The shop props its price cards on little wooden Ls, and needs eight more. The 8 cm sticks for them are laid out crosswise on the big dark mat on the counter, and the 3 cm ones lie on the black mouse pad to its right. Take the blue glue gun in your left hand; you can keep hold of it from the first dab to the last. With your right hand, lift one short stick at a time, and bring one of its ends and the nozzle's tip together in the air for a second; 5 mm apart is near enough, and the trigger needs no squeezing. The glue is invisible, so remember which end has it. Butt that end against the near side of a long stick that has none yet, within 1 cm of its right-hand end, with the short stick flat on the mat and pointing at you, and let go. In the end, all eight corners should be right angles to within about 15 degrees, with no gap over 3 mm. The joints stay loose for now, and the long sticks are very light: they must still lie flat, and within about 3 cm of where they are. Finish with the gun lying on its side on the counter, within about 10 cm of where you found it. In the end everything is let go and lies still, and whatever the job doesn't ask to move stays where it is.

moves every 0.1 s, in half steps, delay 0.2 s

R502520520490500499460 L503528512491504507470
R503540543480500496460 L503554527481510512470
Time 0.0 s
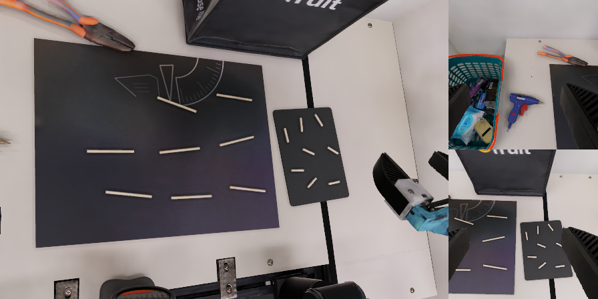C562 R617598278492565575599497513093 L474595263493559581599498510094

R503542545478498496460 L501554528481508512482
R502552551476496495463 L498562532479510512500
R504556553476496495475 L502566534479514512500
R504560557474496495489 L500570536478516514500
R506566557472498495500 L498576534479516510500
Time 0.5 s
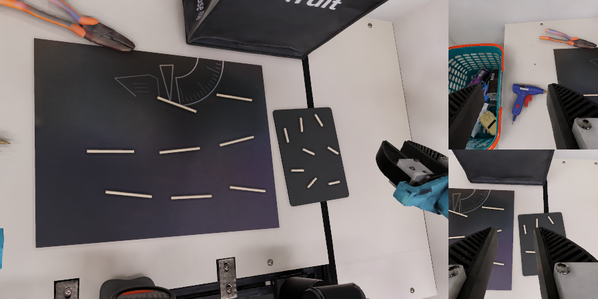C562 R618607286493576565599497514026 L474606267492569572600507504065

R506568555472498495500 L498580532479516508500
R506566553474498495500 L499580530479516506500
R509568549476496495500 L497582526477516504500
R509568545476496495500 L494584521478516502500
R509570543476496495500 L492586519478516500500
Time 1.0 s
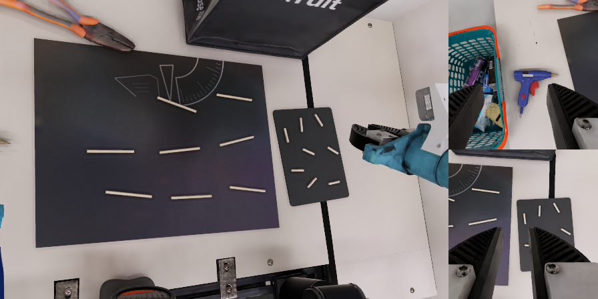C562 R619623295494589546599498516025 L473623271494581559599514491065

R505548531484498496500 L496556516488512499500
R507550529484498496500 L495556511488510497500
R507556527482496496500 L493566507486510496500
R507572531476494495500 L489580505483512494500
R508552523484496496500 L495558506488510497500
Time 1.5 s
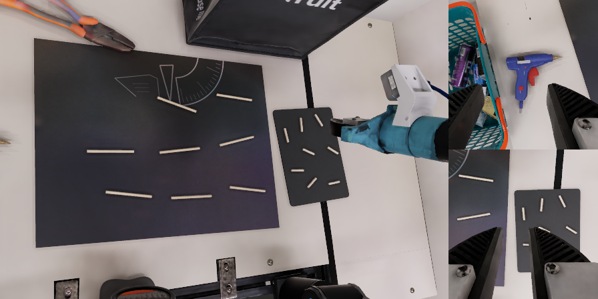C562 R619635301495595532598499518025 L471639272499589546597511480065

R508554521485496494500 L496558504491508495500
R510564519481496494500 L492564499489508493500
R512576519477496493500 L491574495487510491500
R510578515477494493500 L494564495489508491500
R509566511480494496500 L496548498493506491500
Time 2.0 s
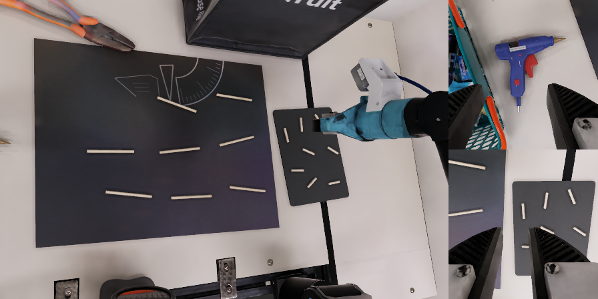C562 R620649303496599516598500520025 L469653270506594535596505472065

R507556509484494496500 L498534500497502494500
R507544509486494496500 L498526500497502494500
R507534509491496495500 L500520502
R507528509492496495500 L500514504
R507524507494496497500 L500508504
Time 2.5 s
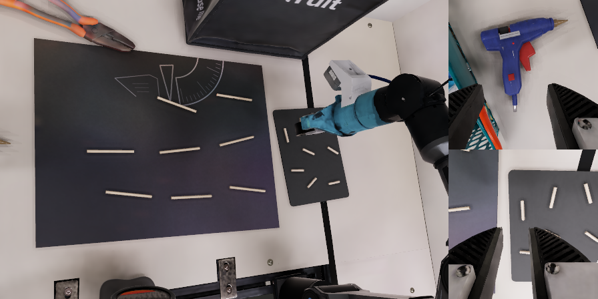C562 R620661304497600503597502522025 L469660268511595530595499468065

R506522505494496497500 L500504504
R504520504494496497500 L502502504
R504520504494496497500 L502502504
R506520505494496497500 L502502504
R506516505 L502502504
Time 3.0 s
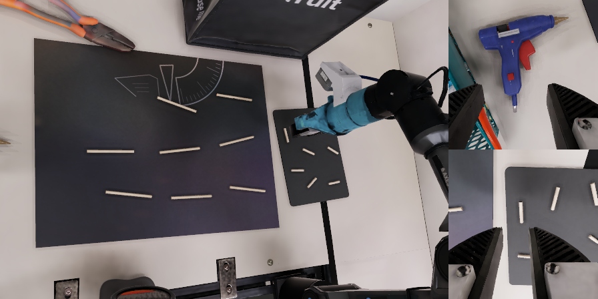C562 R621665304498600499597502523025 L469661268511595530595499468065

R506510505
R505504507
R504504504
R504504504
R504502504
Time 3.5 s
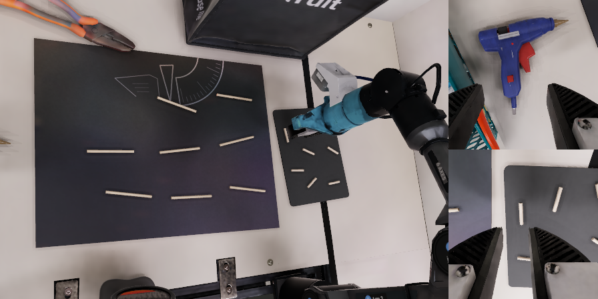C562 R621666304498600497597502524025 L469661269512595530595498469065

R502502502
R502500502
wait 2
R500516500 L499518508
R500534500 L498534518500498500500
R502548500 L499548524500496500500
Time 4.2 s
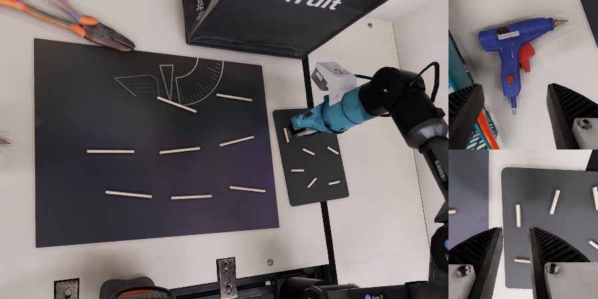C562 R622667305499600497597501525025 L469662269512595530595498469065

R502556496 L501550528
R503554494 L505552529
R503550494 L505552527502498500500
R503532494 L504550523
R501518494 L502546518
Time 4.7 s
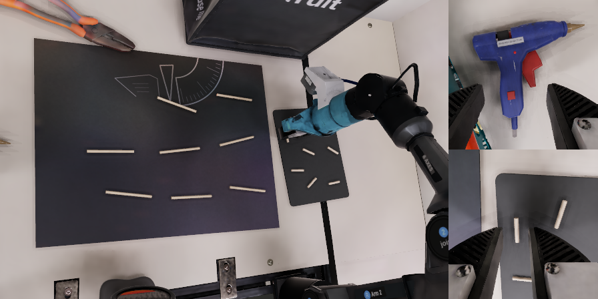C562 R622677305499600498597501525025 L470672274512595530596497471064

R501508494 L499530512
R503508494 L497514508
R501508494 L495502506502500504460
R501508494 L496500504502502502460
R503508494 L498500502500502502460
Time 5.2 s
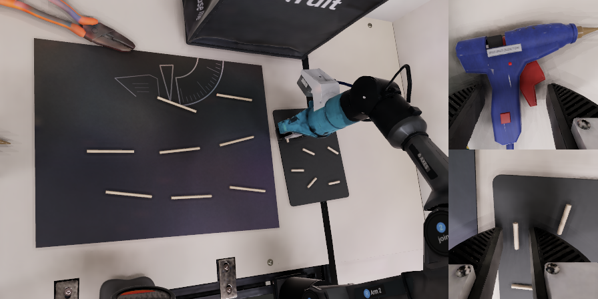C562 R622678306499600498597501525025 L470678276511595531596497472051

R501506494 L500500500500502502460
R501506494 L500500500500500502460
R501506494 L500500500500502502460
R501506494
R501506494
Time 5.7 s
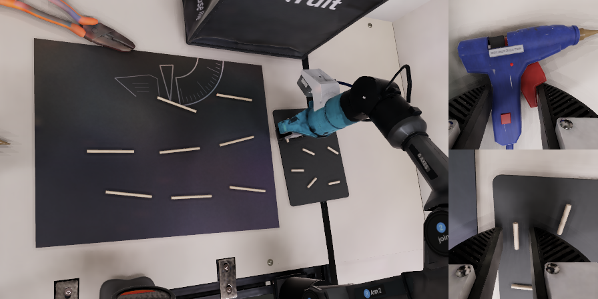C562 R622678306499600498597501525025 L470678276511595531596498472045

R501506494 L500482500
R501506494 L500466500
R501506494 L500460500
R503506494 L502454504
R503506494 L503456506
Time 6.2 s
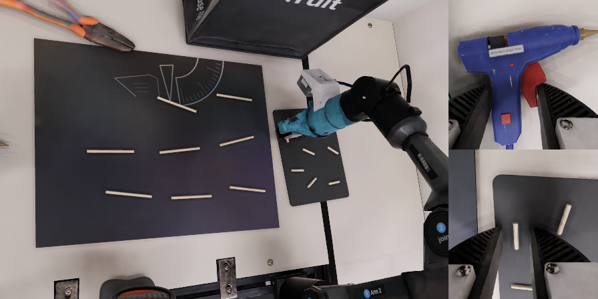C562 R622678306499600498597501525025 L469676275510595529596499471045

R501506494 L501460508
R501506494 L503462506
R501506494 L503464506
R501506494 L503464506
R501506494 L503466506
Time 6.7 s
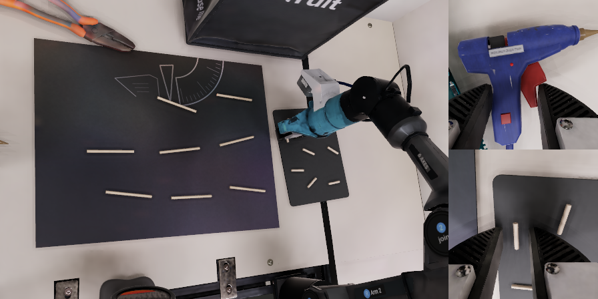C562 R622678306499600498597501525025 L469672275510595529596499471045

R501506494 L503470506
R501506494 L503476506
R503506494 L501480506
R501506494 L501482506
R501506494 L501482506
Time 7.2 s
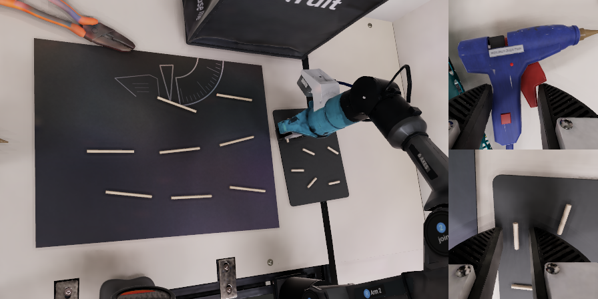C562 R622678306499600498597501525025 L469670275510595528596498471045

R501506494 L501484506
R501506494 L502490504
R501506494 L502496502
R501506494
R503506494
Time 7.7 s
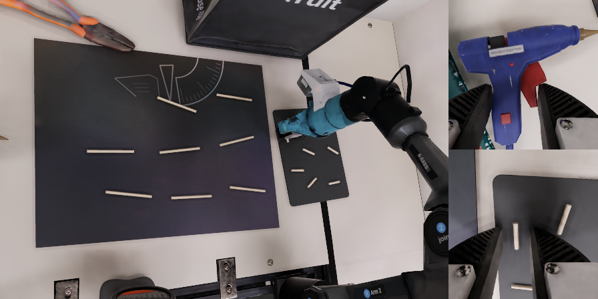C562 R622678306499600498597501525025 L469667276510595530596499471045

R501506494
R501506494
R501506494
R501506494
R501506494498500500475
R501506494498500500475
R503506494498500500488
R503506492
R503506492
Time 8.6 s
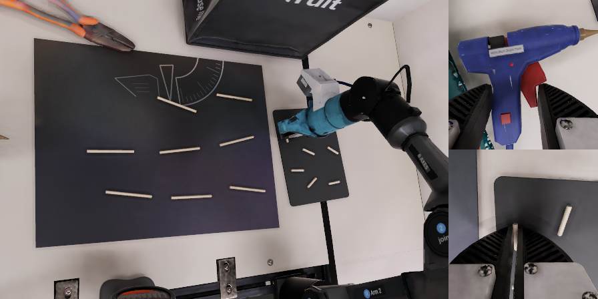C562 R621678306499600499597501526003 L469667276510595530596499471045

R503506492
R503476492
R503444494
R503448492
R502454498
R502468504
R502474504
R501476506
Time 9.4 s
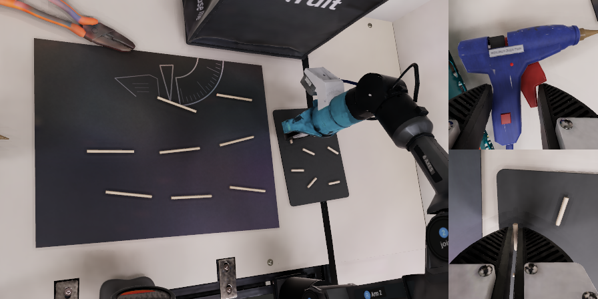C562 R622674304499600496597502526003 L469667276510595530596499471045

R501480506
R502488504
R500494500
hold
hold
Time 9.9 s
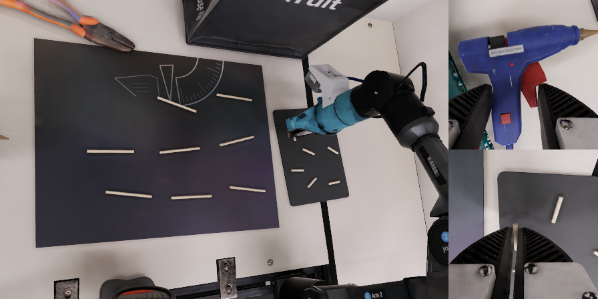C562 R622671305499600498597501525003 L469667276510595530596499471045

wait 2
L529496507
L557492516500502498490
L559492517
L562490521500510500490
L565486527500518500490
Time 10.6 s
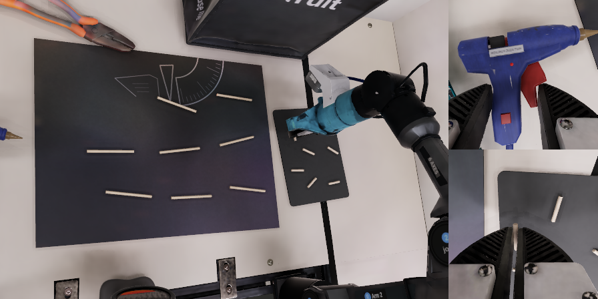C562 R622671305499600498597501525003 L477667277513595529595496470045

L575484530500524498490
L580492527496528498490
L584498521494528495490
L586500522494528495490
L588502522494526495490
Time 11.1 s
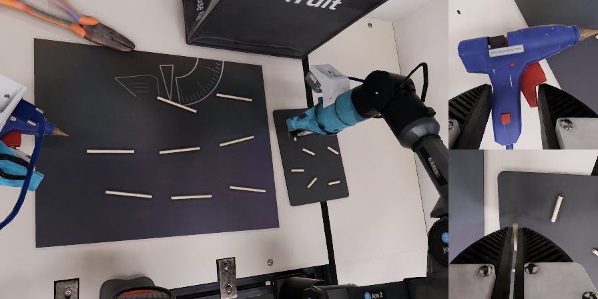C562 R622671305499600498597501525003 L492664282518595527590496456045

L588502524494526495490
L588502522495526493490
R485498490504496502498 L588504522495526493490
R468494480509492505498 L588506522495528493490
R457492473513488506498 L588506522494530495490
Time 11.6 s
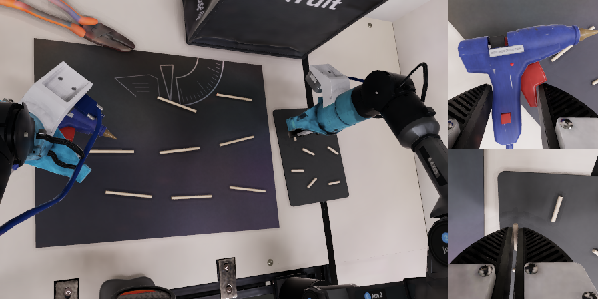C562 R622671305499600498597501526003 L509664287526594521580490441045

R447492474517484508498 L588506522496530496490
R442492476521484512498 L590506520496530496490
R442494477523484515498 L590508520496530496490
R442494477523482515498 L588508520494530495490
R442492477523482515498 L588508520494530495490
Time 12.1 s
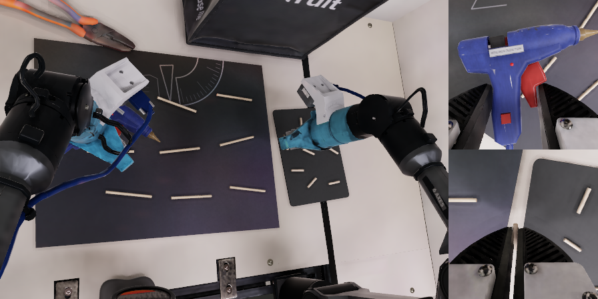C562 R613669298495600508593502537003 L527665292533593513567486427045

R442490477523482513498 L589506518494530495490
R442490476525482515498 L589506518496524496490
R440490475525482515498 L589506516496518498490
R444492478523482515498 L581506515496512498490
R438490477521486512498 L569506512496506500490
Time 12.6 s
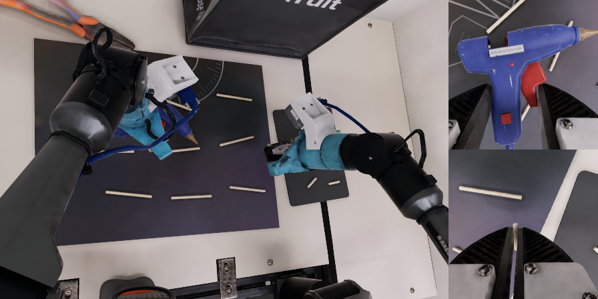C562 R603667292485596522586502551003 L545666298538592505553483417045

R436488477519488510498 L553506510
R438488479515492510498 L542506507
R459492487509498507498 L526506505
R468496498506500505498 L512506501
R471498507 L502506500
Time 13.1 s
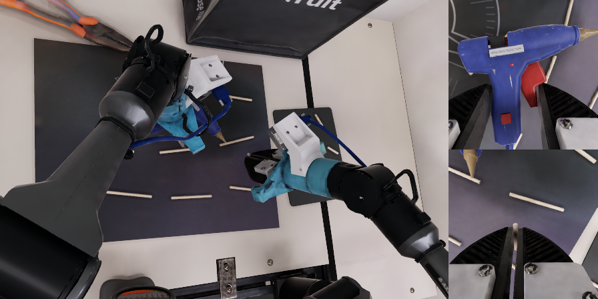C562 R590664286476592530580501560003 L556667300539592503552481416045

R471498509 L498504500
R473498511 L498504500
R474500513 L498504500
R481500512
R482502514
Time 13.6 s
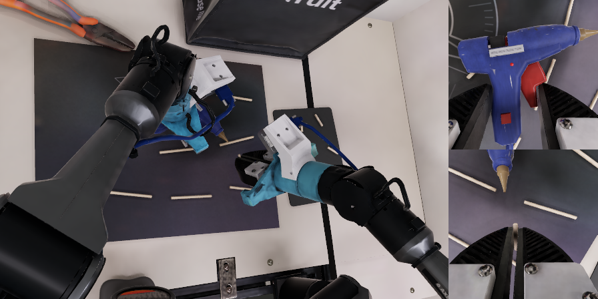C562 R586664286476592531580501560003 L556667300539592503551481416045

R482502518
R482502520
R486502517
R491502513
R493502511
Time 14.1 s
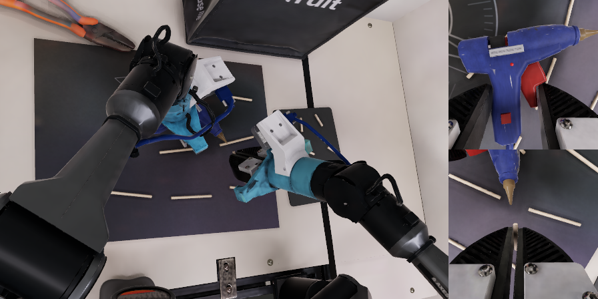C562 R584664287476592531580501560003 L556668300538592503551481416045

R495502509
R495502509
R495504509
R495502508
R495500506
hold
